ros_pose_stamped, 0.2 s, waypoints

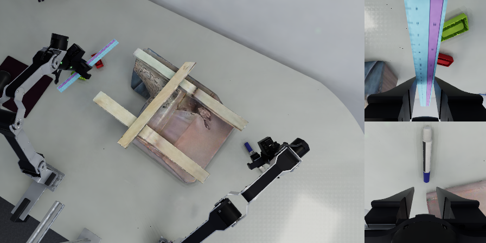R 491 -389 84, 24 40 -88, -86 50 -1, 43. L 451 371 122, 49 -12 -86, 24 97 0, 28. Camera 119 -276 1290, 26 16 -95, 50 -86 -1
right_pose: {position: {x: 0.4913, y: -0.3895, z: 0.0840}, orientation: {x: -0.484, y: 0.841, z: 0.117, w: 0.210}}
right_gripper: {position: 0.0434}
left_pose: {position: {x: 0.4509, y: 0.3711, z: 0.1222}, orientation: {x: 0.116, y: 0.959, z: -0.033, w: 0.258}}
left_gripper: {position: 0.0284}

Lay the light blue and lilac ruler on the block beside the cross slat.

right_pose: {position: {x: 0.4918, y: -0.3895, z: 0.0844}, orientation: {x: -0.483, y: 0.842, z: 0.117, w: 0.211}}
right_gripper: {position: 0.0424}
left_pose: {position: {x: 0.4406, y: 0.3294, z: 0.1637}, orientation: {x: 0.139, y: 0.956, z: -0.036, w: 0.256}}
left_gripper: {position: 0.0126}
